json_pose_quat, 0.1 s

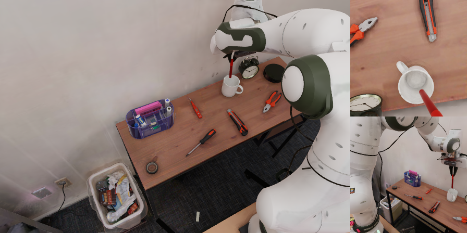R 618 -237 241, 5 -12 -99, 25 96 -10, 13. Camera 41 357 1031, 47 -25 -85, -47 -88 0
{"arm": {"position": [0.618, -0.237, 0.241], "rotation": [0.035, 0.122, 0.990, -0.056], "gripper": 0.013}}

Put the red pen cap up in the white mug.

{"arm": {"position": [0.619, -0.237, 0.239], "rotation": [0.034, 0.121, 0.991, -0.056], "gripper": 0.000}}
